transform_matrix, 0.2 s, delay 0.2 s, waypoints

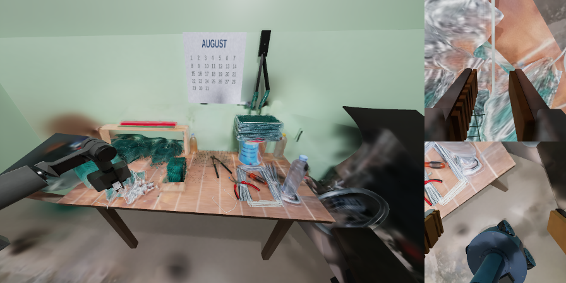R 277 -493 423, 40 0 -92, -58 -78 -25, 68. L 550 482 82, 12 12 -99, -72 69 0, 19. Base. Camera 139 0 604, 86 0 -51, 0 -100 0
right matrix: 0.712 -0.576 0.402 0.277 -0.629 -0.778 -0.001 -0.493 0.313 -0.252 -0.916 0.423; gripper: 0.068
left matrix: -0.683 -0.720 0.120 0.550 -0.710 0.694 0.120 0.482 -0.170 -0.003 -0.985 0.082; gripper: 0.019
base: 0.000 0.000 0.000

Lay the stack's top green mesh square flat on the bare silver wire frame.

right matrix: 0.713 -0.575 0.401 0.277 -0.628 -0.778 0.000 -0.492 0.312 -0.252 -0.916 0.423
left matrix: -0.683 -0.722 0.112 0.548 -0.712 0.692 0.118 0.481 -0.162 0.001 -0.987 0.100; gripper: 0.022
